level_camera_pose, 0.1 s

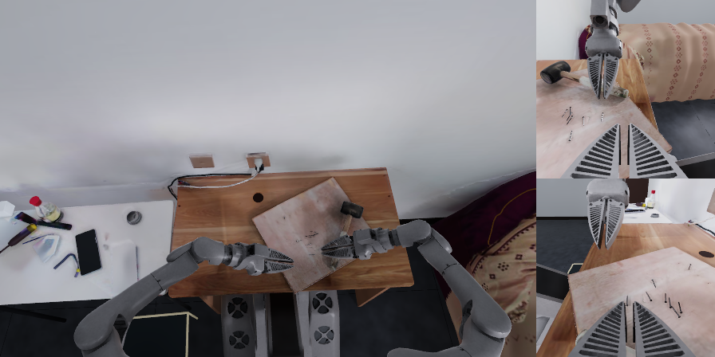R 199 1251 365, -86 51 -3, -4 0 100, 10. L 64 1211 308, 84 54 1, 2 0 -100, 10. Camera 1302, -1 88 47, 100 1 0
R550813341414551497496500600010 L516803327584554501502500400010

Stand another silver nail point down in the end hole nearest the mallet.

R545814340414551498498500600012 L516803327584554501501500400012
